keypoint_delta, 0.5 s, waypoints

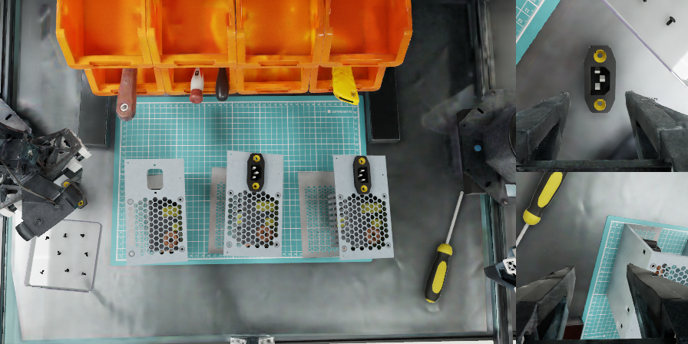R 321 573 -25, -34 93 -16, -89 -37 -26, 39. L -305 752 97, 12 98 -16, -77 -1 -64, 40. Camera 806, 2 99 16, 100 -2 0

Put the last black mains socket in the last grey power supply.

R500500500504501501496498499 L502525494505500503499499497
